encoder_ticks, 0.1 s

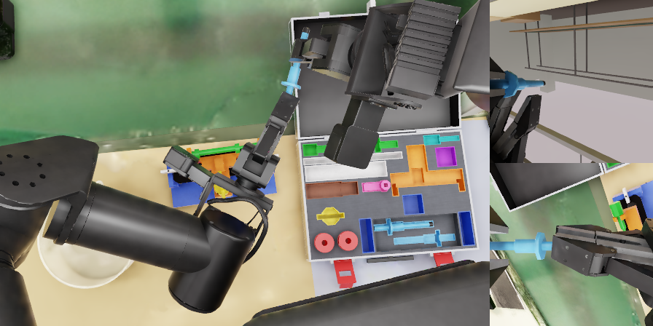R joints -90 -58 107 -134 26 18 53, 410 -88 305, 43 32 -84, 30 83 47, 25. L joints -68 17 -132 -117 -158 -62 -86, 357 -50 267, 74 -62 26, -20 17 97, 9. Camera 190 50 904, 15 -3 -99, -22 -98 0
1024,1384,3264,523,2341,2253,2647,25,1270,2246,543,717,247,1344,1068,9

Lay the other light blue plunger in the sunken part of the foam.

1033,1397,3268,535,2346,2257,2639,26,1270,2246,543,717,247,1344,1068,0
